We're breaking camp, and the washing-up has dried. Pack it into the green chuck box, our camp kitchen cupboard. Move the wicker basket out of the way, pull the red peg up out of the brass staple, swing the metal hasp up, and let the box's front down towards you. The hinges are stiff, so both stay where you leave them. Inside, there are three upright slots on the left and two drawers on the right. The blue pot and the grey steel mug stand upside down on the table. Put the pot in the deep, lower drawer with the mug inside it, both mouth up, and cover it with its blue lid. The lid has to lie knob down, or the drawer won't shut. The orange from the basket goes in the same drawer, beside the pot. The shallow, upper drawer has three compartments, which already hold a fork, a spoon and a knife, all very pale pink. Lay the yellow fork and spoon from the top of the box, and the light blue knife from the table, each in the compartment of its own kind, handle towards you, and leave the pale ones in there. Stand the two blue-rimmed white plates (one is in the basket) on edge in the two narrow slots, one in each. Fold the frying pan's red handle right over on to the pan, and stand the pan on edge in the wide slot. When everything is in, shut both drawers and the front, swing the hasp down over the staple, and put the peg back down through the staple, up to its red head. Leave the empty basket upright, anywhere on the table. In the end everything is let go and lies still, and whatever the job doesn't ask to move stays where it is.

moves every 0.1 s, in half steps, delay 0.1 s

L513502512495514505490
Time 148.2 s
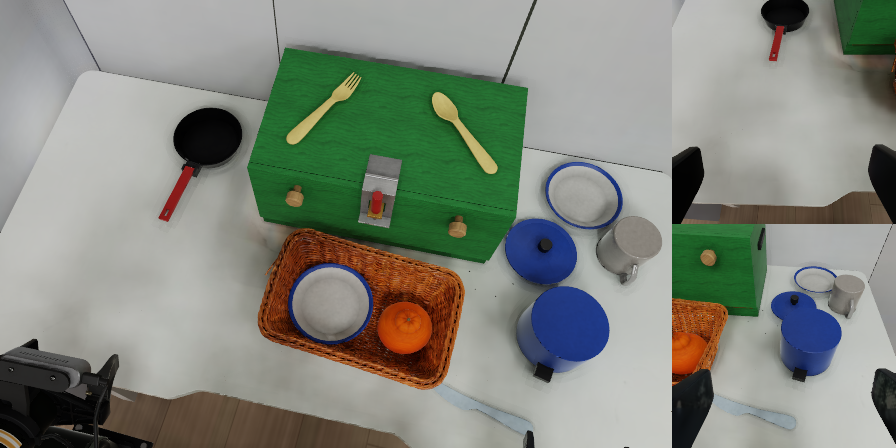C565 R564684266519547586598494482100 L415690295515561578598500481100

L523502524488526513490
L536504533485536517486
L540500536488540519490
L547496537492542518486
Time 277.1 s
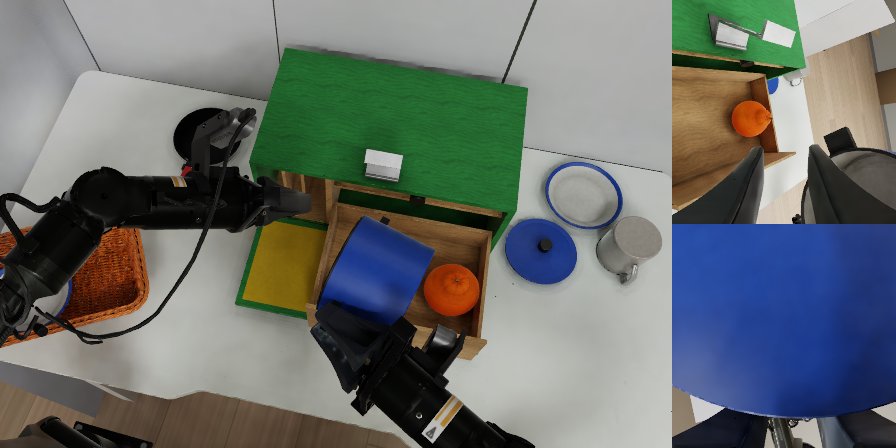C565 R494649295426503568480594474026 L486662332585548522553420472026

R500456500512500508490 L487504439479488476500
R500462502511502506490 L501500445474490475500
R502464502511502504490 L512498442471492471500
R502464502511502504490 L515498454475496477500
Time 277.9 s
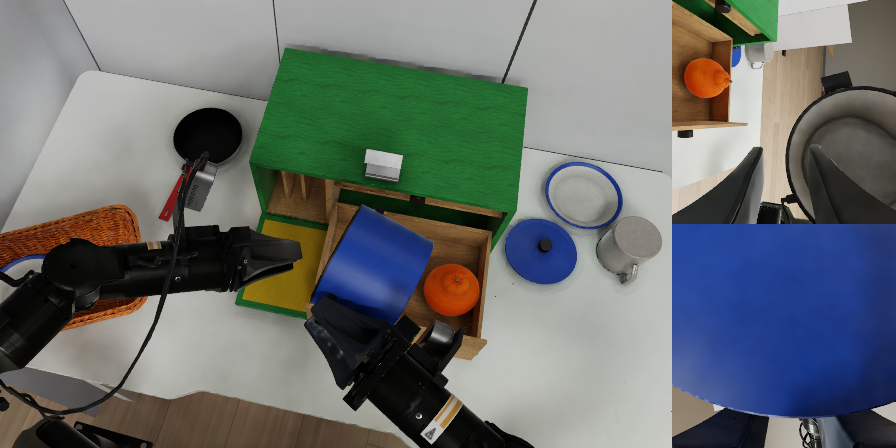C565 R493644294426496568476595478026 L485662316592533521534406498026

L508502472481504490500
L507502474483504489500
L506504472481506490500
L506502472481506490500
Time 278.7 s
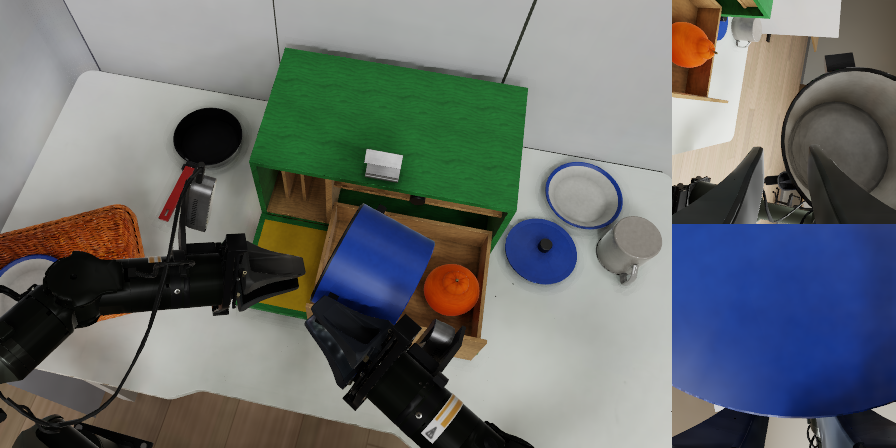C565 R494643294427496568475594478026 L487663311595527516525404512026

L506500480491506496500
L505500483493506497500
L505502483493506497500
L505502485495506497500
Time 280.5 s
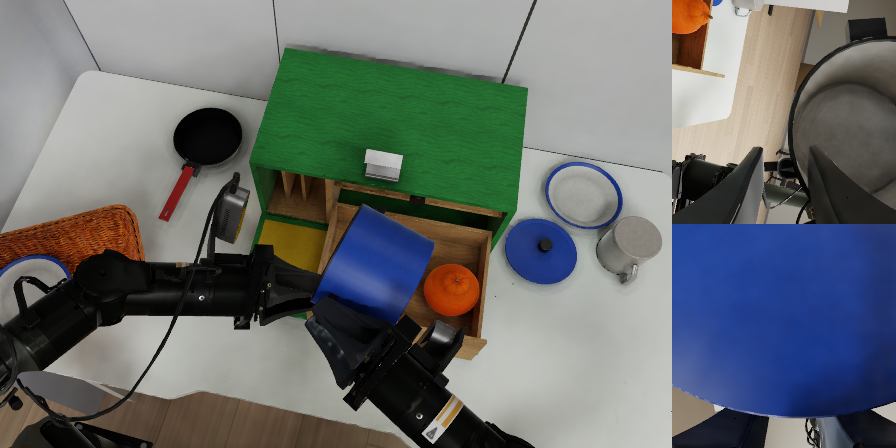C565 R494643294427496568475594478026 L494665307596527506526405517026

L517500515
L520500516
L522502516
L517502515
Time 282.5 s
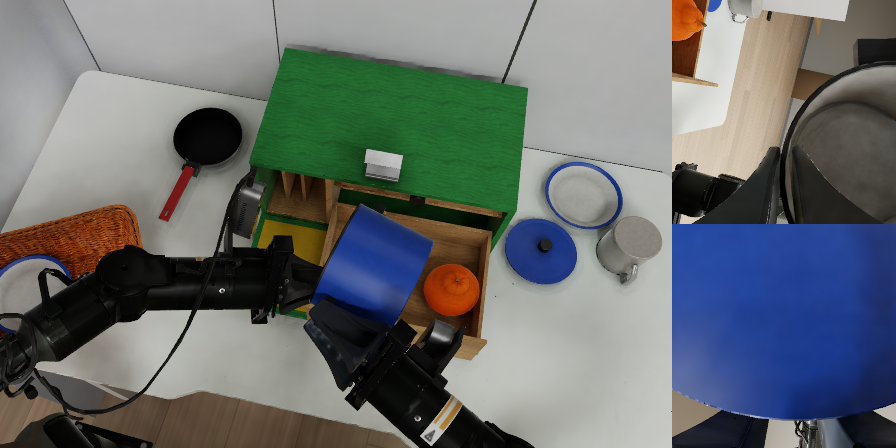C565 R493644294426497567479596481026 L498666309596527508525405519006

R500498502495500505490
R502498502495502505490
R502498502495502505490
R502496502
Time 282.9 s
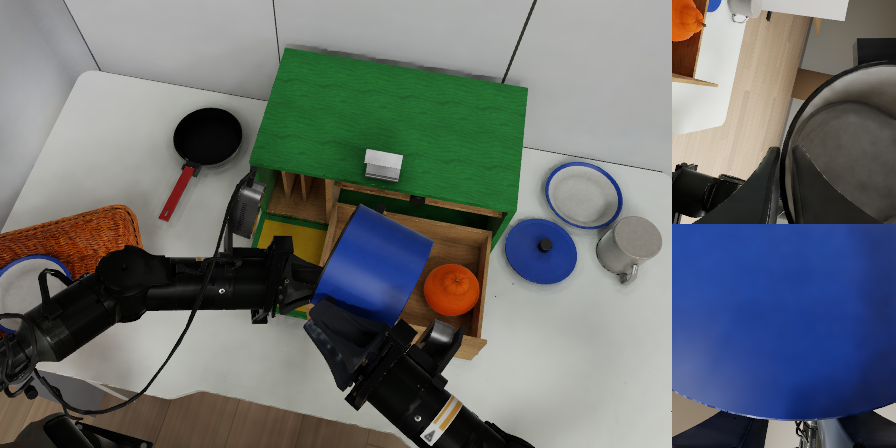C565 R493644294426497567479596481026 L498666309596527508525405519006

R502496502
R500496502
R500496502
hold
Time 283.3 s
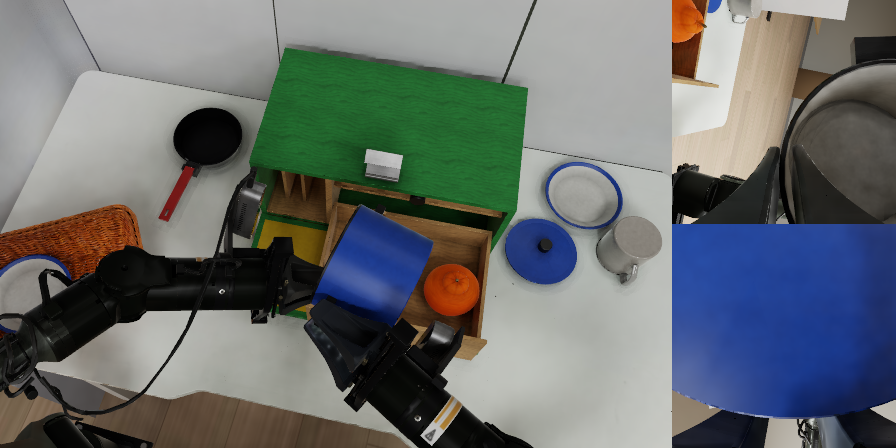C565 R493644294426497567478595480026 L498666309596527508525405518007

hold
R500496500500500502520
R500496500500500502520
R500496500504500499516
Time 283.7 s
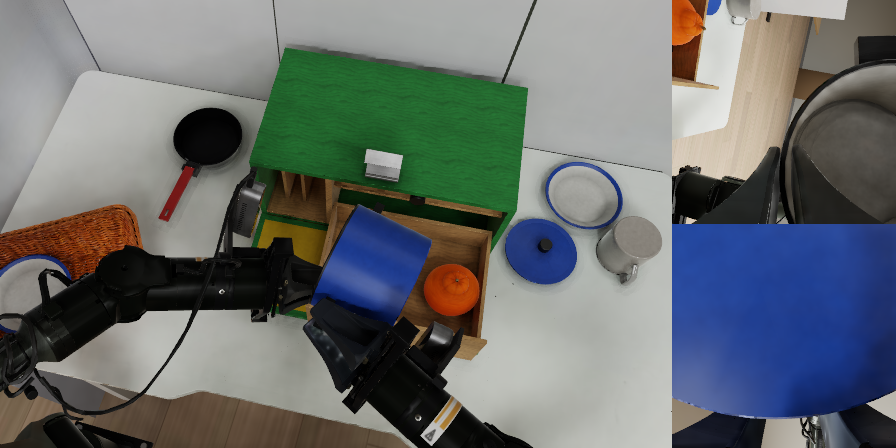C565 R493644294426497567472592474036 L498666310596527509525404513006

R500500498521500481500 L499502496485498499495
R498500498522500479500 L499502496484498499495
R498500498521500481500 L501502496484498499495
R500502500517500484500 L502500498485498499495
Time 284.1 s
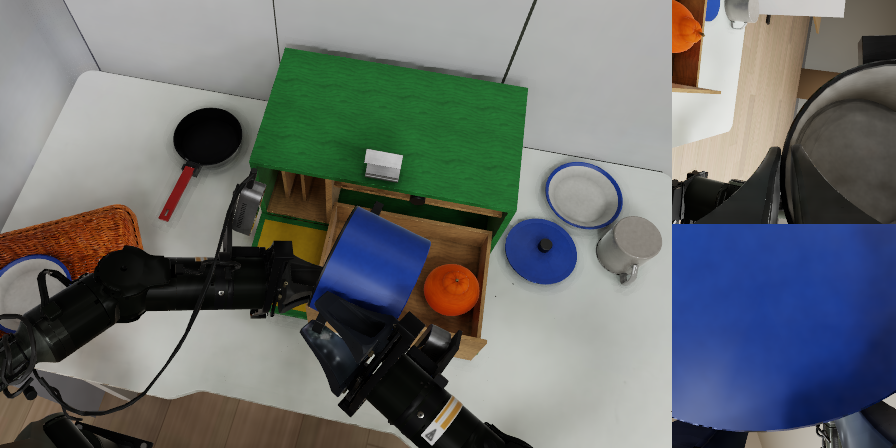C565 R493643294426496567470591472046 L498666310596527509526404511005

R500502500512500487500 L500500498489498498495
R500504500506500491500 L500498500494498499495
R521508481501500494500
R542512465
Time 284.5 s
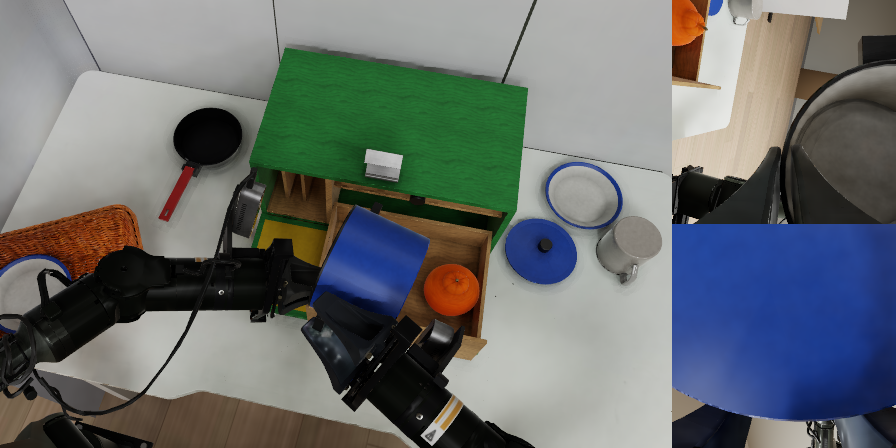C565 R493643294426495567475595479046 L498666309596527508526405516005

R553514450497498496500
R551514442497496496500 L499500504
R550522436501490487505 L499500506
R540554428498482472505 L499494506
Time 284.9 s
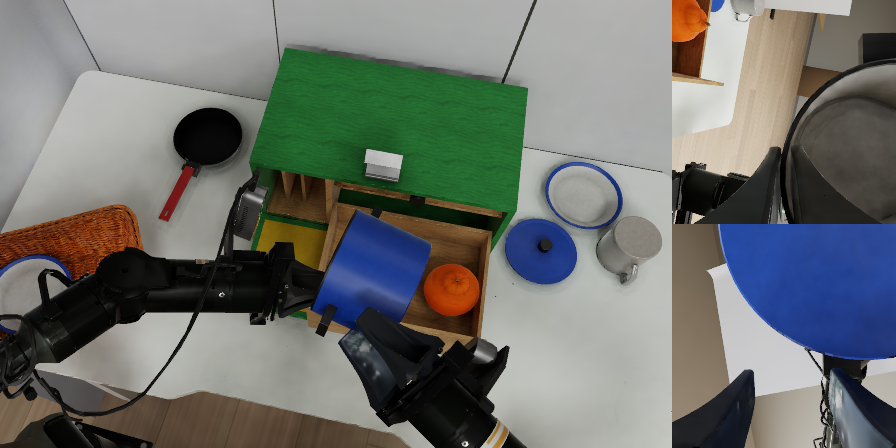C565 R505637288428489569471595485047 L498667308596528507527405515005

R536584439497486458508 L499494506
R539598453496494450506 L501494506
R521590471493496458500 L501494506
R521596492489504457507 L501494506
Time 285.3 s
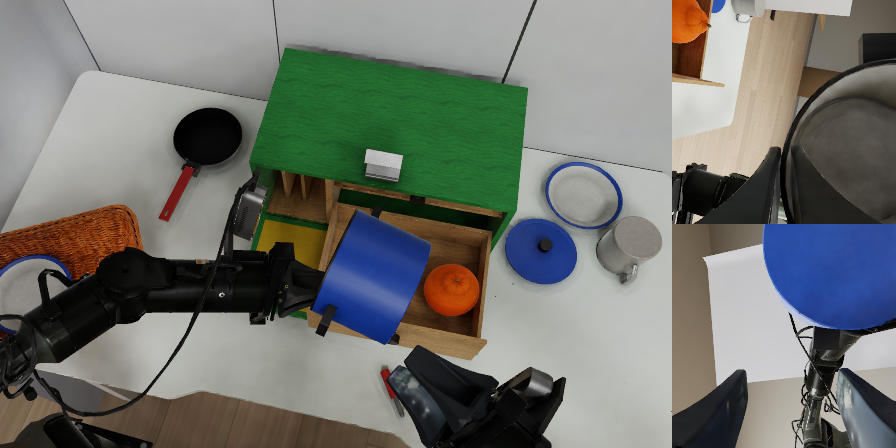C565 R515640280427495568485598491056 L498667309596528508527405515005

R531598510487514456506 L501494504
R541602528486522454509 L500494502
R545602538484524454506 L500496500
R526586525483514467500
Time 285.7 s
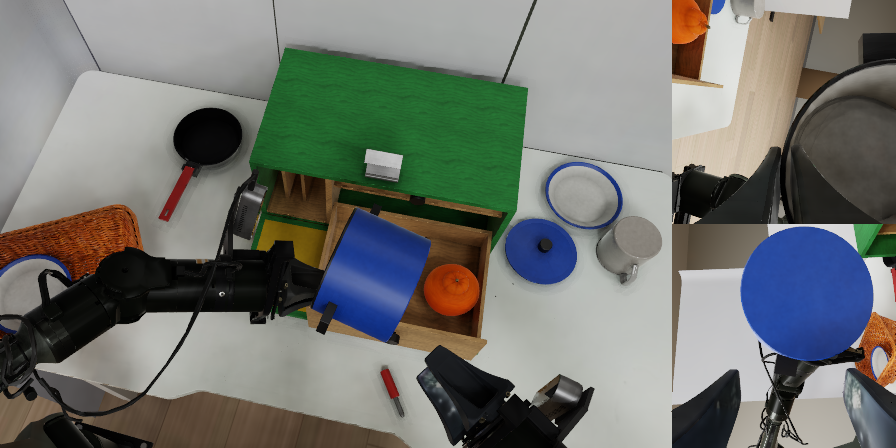C565 R522647283436507577503600494066 L498666309596528508526405516005

R525584532483514467507
R529588541480516463507
R524584538481512467500
R527586541478512466506
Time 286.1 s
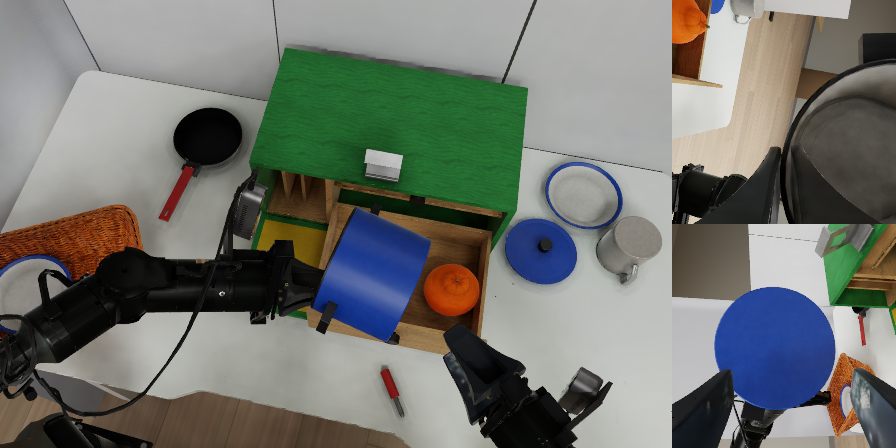C565 R528653289449515585517598492073 L498666309596528508526405516005

R532586546477512466506
R527582543475510470500
R527580543475506470506
R530580547475504470506
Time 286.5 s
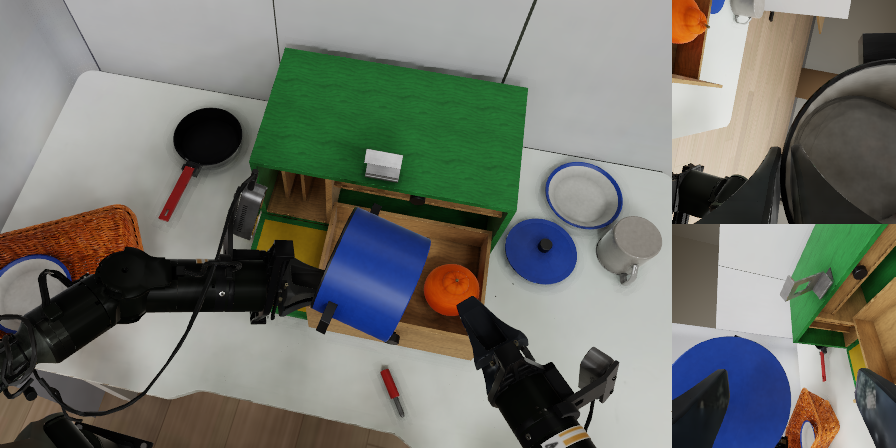C565 R535660298463526589533593486080 L498666309596528508526405516005

R529580543476504472500
R527584543472500473507
R529586543472500473506
R529584541472498473500
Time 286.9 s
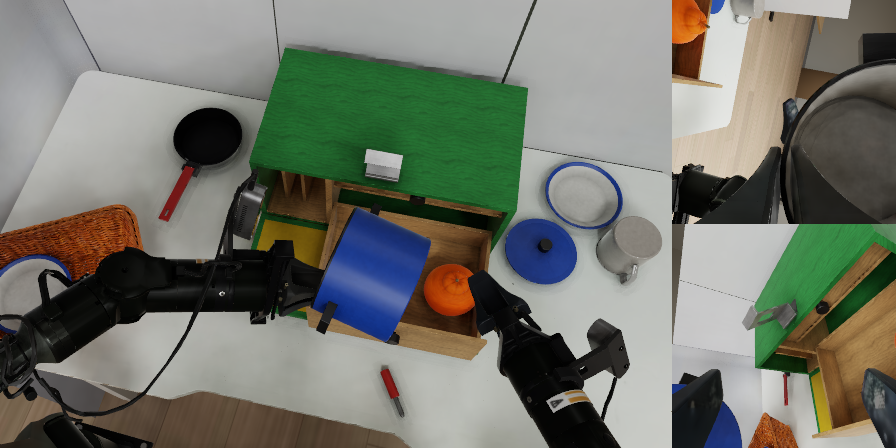C565 R542667307474537589547585478089 L498666309596528508526405516005

R529586539470496474500
R533586538470494474500
R534586536472494473500
R538586533472492475510
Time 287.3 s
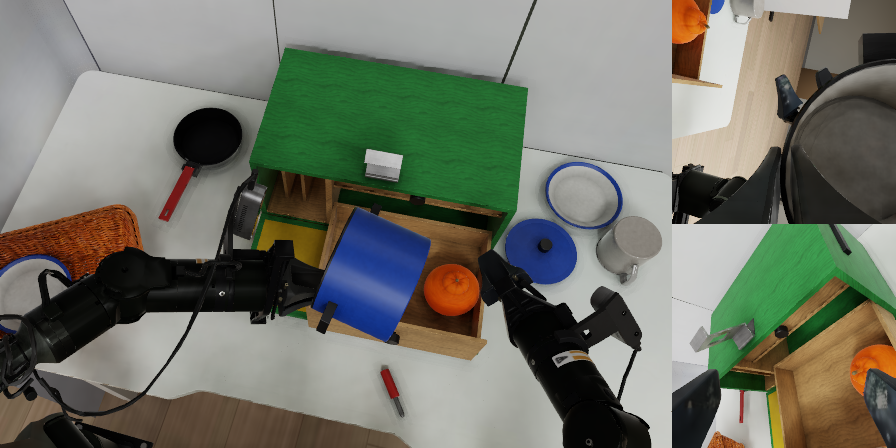C565 R550676316483549585560574469090 L498666309596528508526405516005

R540588533472492475510
R543584532475492477505
R524566517479494486500
R528564515479494488500
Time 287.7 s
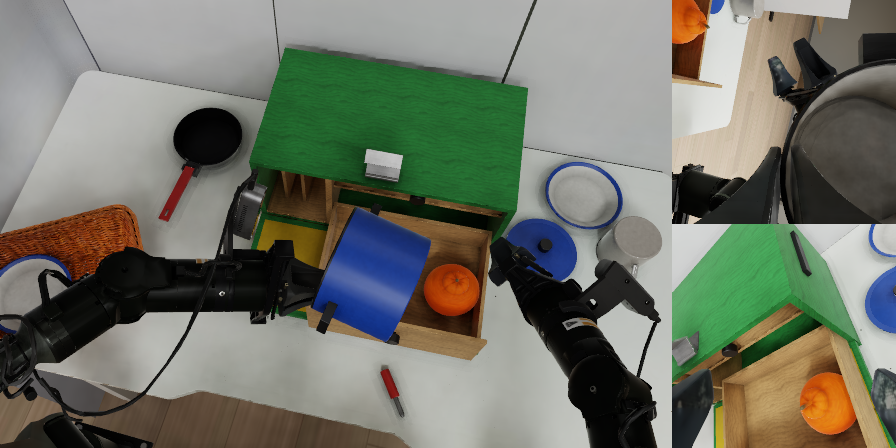C565 R559685323491559580572559464099 L498666309596528508526405516005

R536564517479496488500
R552572522478494482500
R533562513481494488500
R535560511481494490500
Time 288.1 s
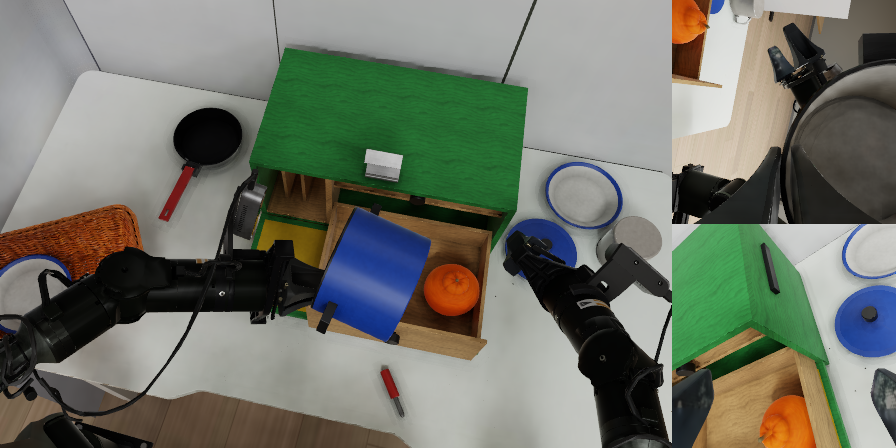C565 R568691328498564577579549462099 L498666309596528508526405516005

R541560512481496490500
R555564517481496488500
R537556509484496493500
R537556509484496493500
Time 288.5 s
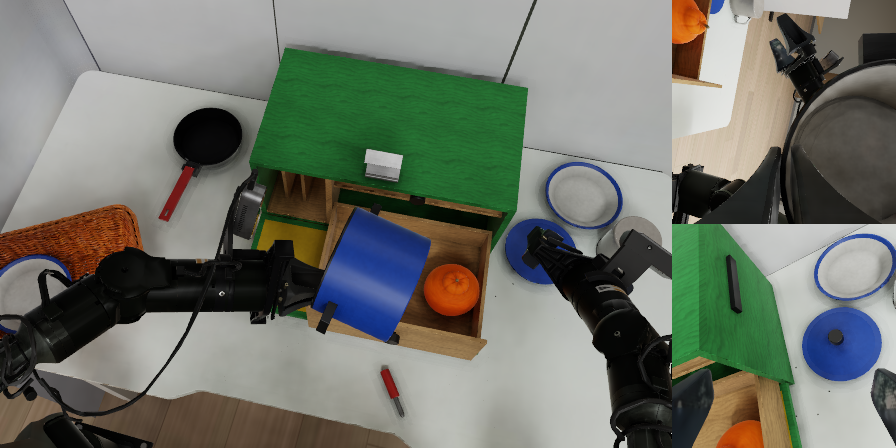C565 R578696333505567574584538460099 L498666309596528508526405516005

R543558509484496493500
R554562513484496491500
R536554507485496495500
R536556507487496495500
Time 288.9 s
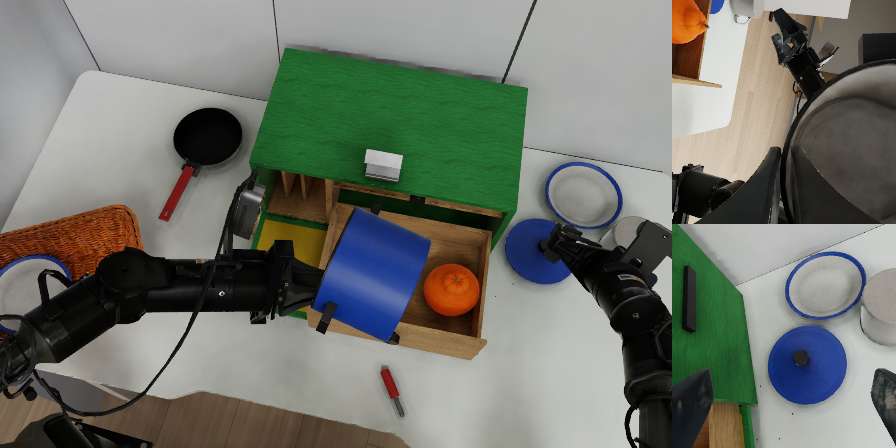C565 R588701336512568572587528459099 L498666309596528508526405516005

R540558508487496495500
R553564511484494491500
R534554505485496497500
R532556508487494497500
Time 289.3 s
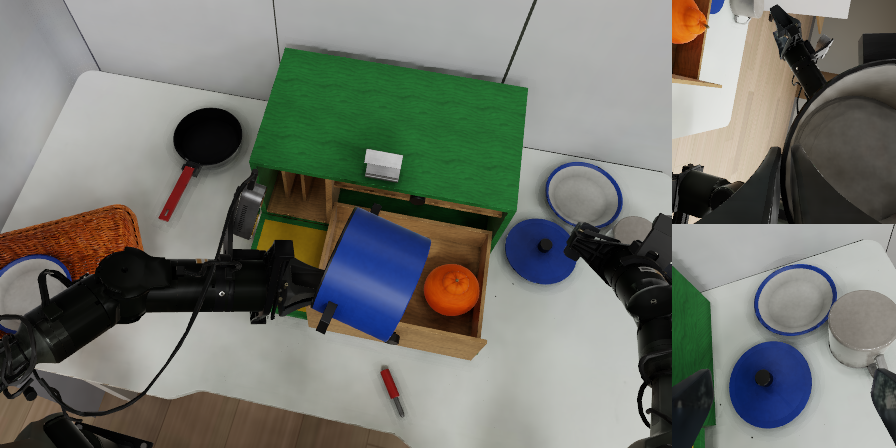C565 R599706339518569570589518459099 L498666309596528508526405516005

R537562509487492495500
R545568511484492493500
R530560508485494497500
R522556506488494501500
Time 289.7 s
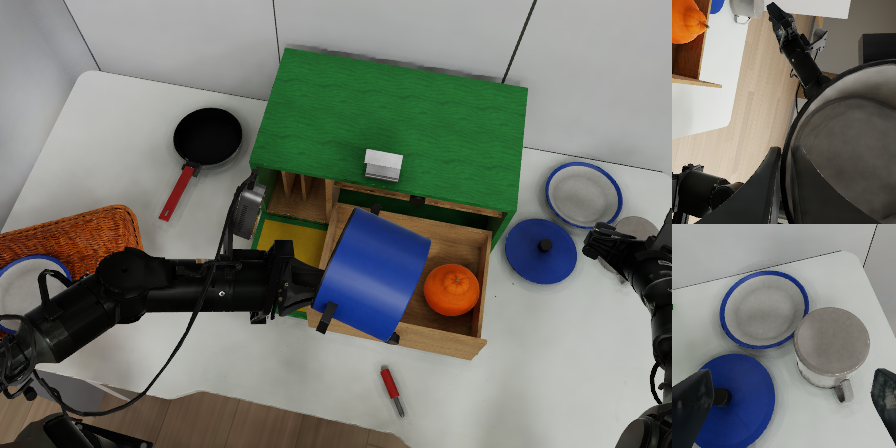C565 R609711342523570568591508460099 L498666309596528508526405516005

R515554503488492501500
R511554502488492501500
R504550499489494504500
R498546498491494506500
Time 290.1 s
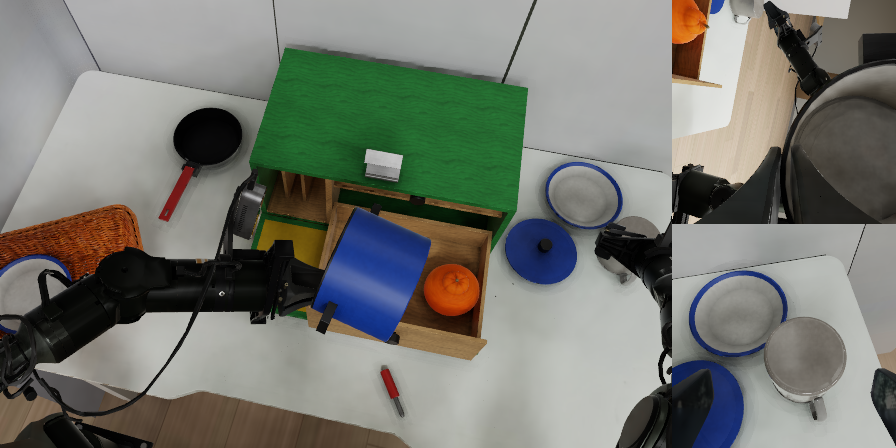C565 R616716344527570566592501462099 L498666309596528508526405516005

R493544497491494508500
R491542498491496508500
R489542498491496508500
R489540496491496508500
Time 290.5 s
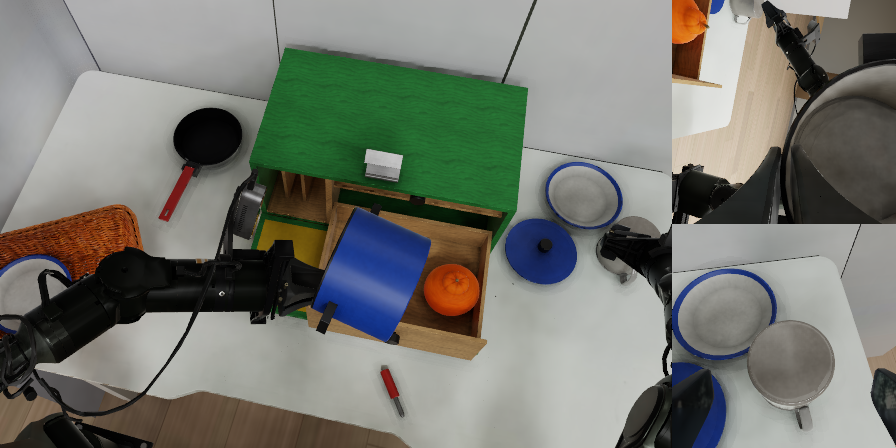C565 R619718345528570566593497463099 L498666309596528508526405516005

R489542496491496508500
R485538495492496510500
R480536494492496512500
R476532493492496512500
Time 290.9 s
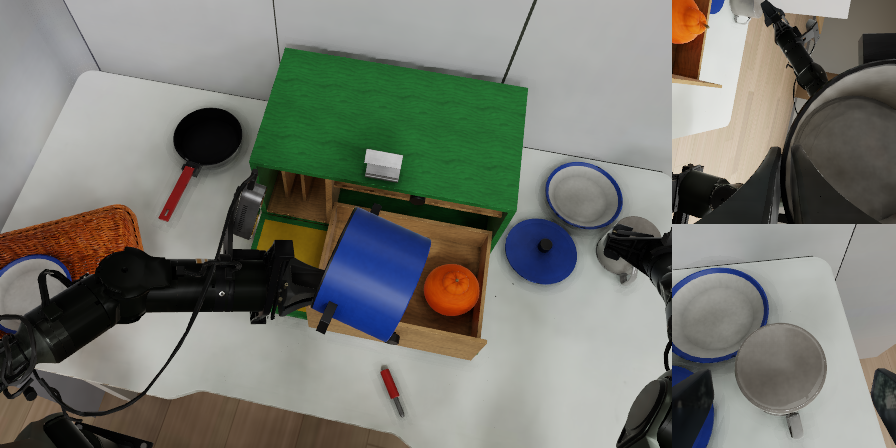C565 R622719346529570565593495463099 L498666309596528508526405516005

R474532493493496514500
R472534492493496514500
R472534492493496514500
R474530491495496513500
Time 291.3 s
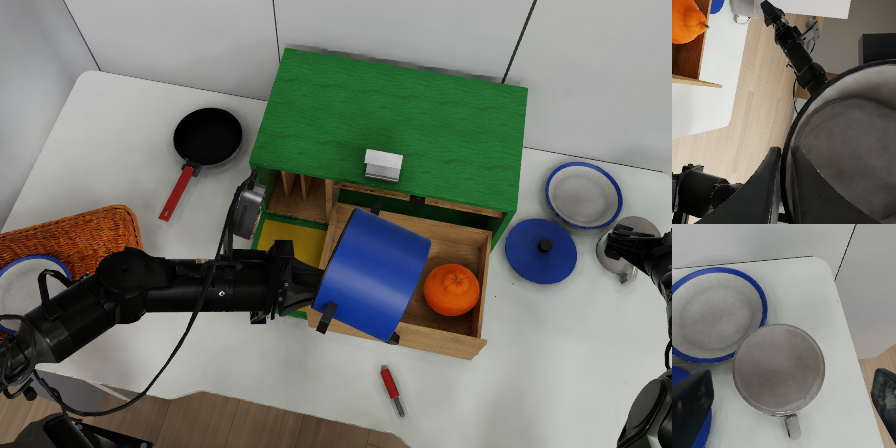C565 R622720346529571565593495464099 L498666309596528508526405516005

R478524492496498509500
R484516493497498507500
R491508498
R494504499
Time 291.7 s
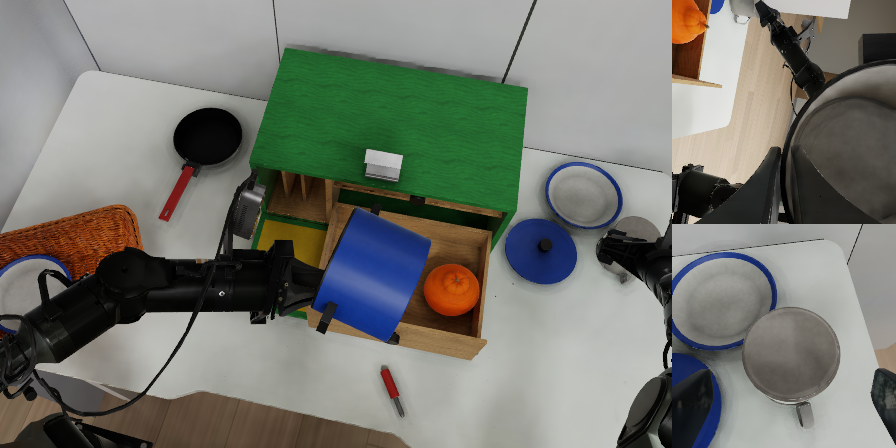C565 R619723345525573564594499465099 L498666309596528508526405516005

hold
hold
hold
hold
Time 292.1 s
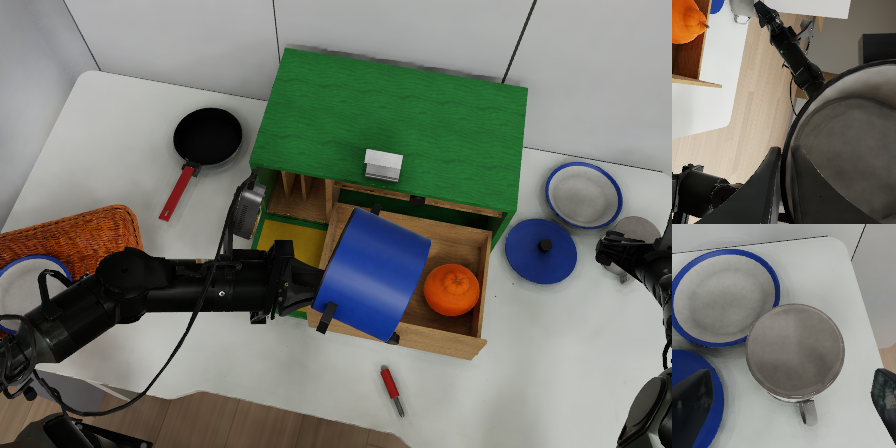C565 R619723345524573564594499465099 L498666309596528508526405516005

hold
R506514511500510500500 L499518515511504512495
R511528522500518500500 L498536527521508522495
R516534527502520500500 L496552538529510533495
R517528533504516497500 L492564540532512536495
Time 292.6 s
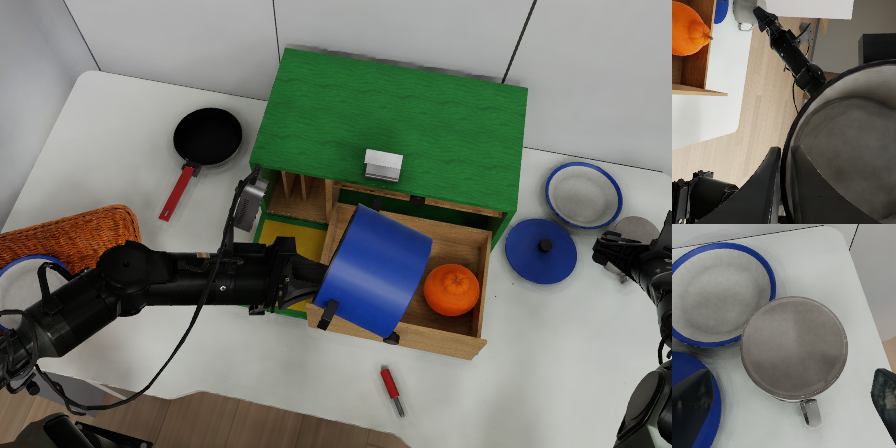C565 R619727346526575561592500460099 L498667312594532509531405509005

R521522532505510495500 L489562543534512538495
R522522534505506495500 L487556544536510537495
R521522532503502493500 L485552546536510537495
R521524530503500495500 L486552550536510537495
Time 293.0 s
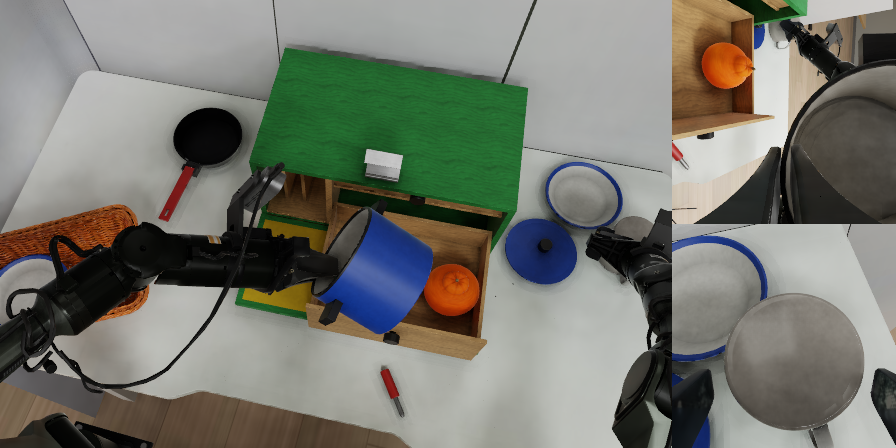C565 R620734349529575559590500455099 L496675318587547511548413489005

R515510523503500495500 L487556554534510538495
R512498518505502495500 L485560556533510538495
R511488512505502495500 L482562559533512538495
R511486512505502495500 L480562559531514540495
